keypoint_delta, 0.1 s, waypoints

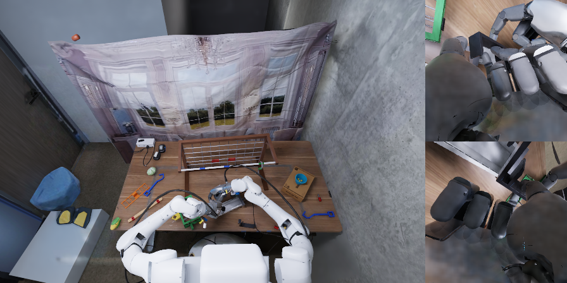R -32 1240 496, -16 80 -58, 50 -44 -75, 4, tips -42 -160 226, -44 -170 227, -17 -147 130, 6 -146 128, 25 -145 122. L -59 1214 464, -34 68 65, 94 27 21, 33, tips -79 145 219, -81 188 220, -37 148 124, -17 150 124, 3 154 118. Camera 1346, -2 77 63, 100 3 0

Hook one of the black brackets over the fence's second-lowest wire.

R500500499502499497498503504t500500500i500500500 L498501502469491494532509507t508513496i507482496r500500500
